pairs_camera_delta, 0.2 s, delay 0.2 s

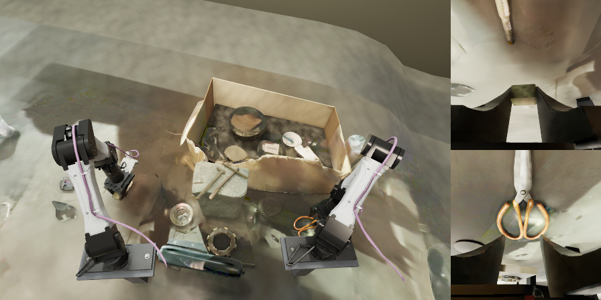R 386 306 1140, -5 55 83, 39 78 -49, 55. L -455 190 1142, 0 57 82, 93 30 -21, 35. Camera 1133, 0 -56 -83

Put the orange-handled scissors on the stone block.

R: position x=-3 y=+0 z=-2 rotation rx=+0.4 ry=-0.2 rz=+1.5 grip=-1 | L: grip=-35
